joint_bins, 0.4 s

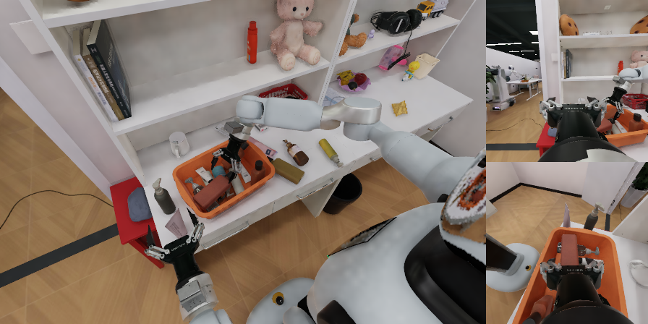R joints 8 74 -57 53 27 -9 -69, 566 45 136, -13 57 -81, 96 26 3, 95. L joints 113 -79 -52 -144 -22 15 7, 408 274 332, 99 -9 -6, -9 -100 -1, 102. Camera 86 246 895, 51 -33 -79, -55 -84 0

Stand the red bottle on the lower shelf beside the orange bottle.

122 136 127 118 128 132 131 241 128 128 128 128 128 128 128 255
